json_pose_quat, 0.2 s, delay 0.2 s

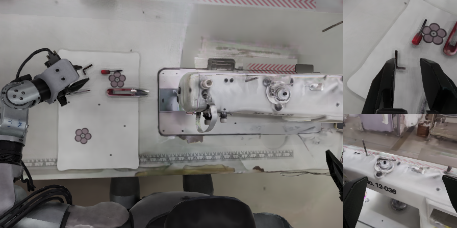R 170 -272 308, 87 40 -28, 41 -91 -3, 82. L 297 229 47, 42 -63 -65, -84 -54 -2, 27. Camera 207 118 752, 1 -15 -99, 5 -99 15
{"right": {"position": [0.170, -0.272, 0.308], "rotation": [0.138, -0.784, -0.162, -0.583], "gripper": 0.082}, "left": {"position": [0.297, 0.229, 0.047], "rotation": [0.191, 0.796, -0.439, 0.370], "gripper": 0.027}}

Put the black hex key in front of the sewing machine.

{"left": {"position": [0.311, 0.229, 0.055], "rotation": [0.199, 0.798, -0.427, 0.377], "gripper": 0.028}}
